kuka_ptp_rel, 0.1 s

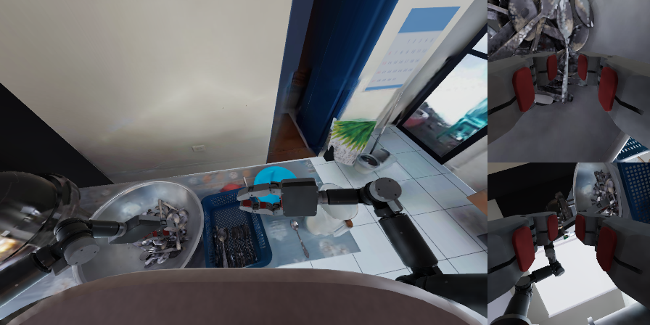R joints -86 92 -106 99 72 -74 -144, 359 13 372, 7 97 -22, -34 -18 -92, 33. L joints -70 -57 120 -116 -21 58 -61, 340 359 83, 26 -30 -92, 33 -87 37, 38. Torso joints 269. Base. Head 0 50. Camera 78 0 933, 63 0 -77, 0 -100 0

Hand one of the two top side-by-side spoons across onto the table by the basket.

R: GRIP(34.3)
L: GRIP(43.4)
